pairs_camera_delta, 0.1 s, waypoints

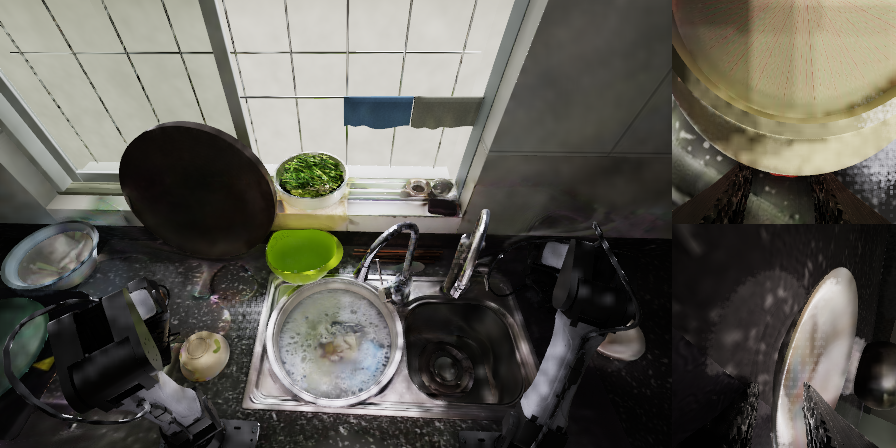R 633 241 854, 72 67 19, 47 -27 -84, 32. L -450 341 804, -34 76 56, -44 -65 62, 42. Camera 832, -2 -67 -74

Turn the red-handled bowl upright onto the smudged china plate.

R: position x=-2 y=+3 z=+3 rotation rx=+0.0 ry=-0.6 rz=+0.4 grip=+1 | L: position x=+0 y=+10 z=+4 rotation rx=-0.2 ry=+0.6 rz=+0.3 grip=+1
